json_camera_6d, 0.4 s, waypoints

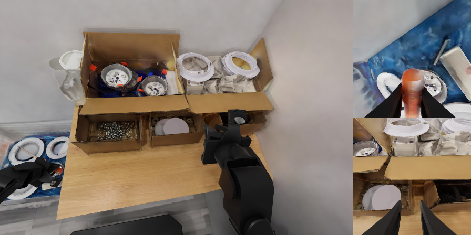R 94 29 420, -17 -51 84, 98 -5 17, 27. L -545 229 715, 6 14 99, -42 90 -10, 23. Camera 503, 14 -49 -86
{"right": {"position": [0.094, 0.029, 0.420], "rotation": [0.049, -0.856, -0.515, 0.984, -0.047, 0.171], "gripper": 0.027}, "left": {"position": [-0.545, 0.229, 0.715], "rotation": [0.904, 0.412, -0.113, -0.423, 0.901, -0.097], "gripper": 0.023}}

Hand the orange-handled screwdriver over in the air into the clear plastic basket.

{"right": {"position": [0.094, 0.029, 0.420], "rotation": [0.048, -0.856, -0.514, 0.984, -0.047, 0.171], "gripper": 0.027}, "left": {"position": [-0.562, 0.235, 0.734], "rotation": [0.911, 0.406, -0.079, -0.413, 0.904, -0.115], "gripper": 0.000}}
